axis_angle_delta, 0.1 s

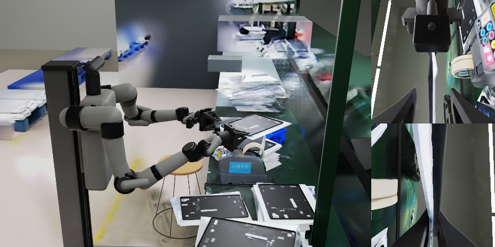R 662 -39 219, 90 44 -1, 1 0 100, 8. L 552 75 218, 67 -74 -3, -3 0 -100, 39. Base. Camera 474 -1673 861, -4 94 -34, 100 4 0

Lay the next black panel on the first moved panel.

right position: 0.0 0.0 0.0; gripper: 0.0
left position: 0.6 -1.1 0.2; rotation: -0.01 -0.39 -0.92 0.5; gripper: 4.0
base: 0.0 0.0 0.0
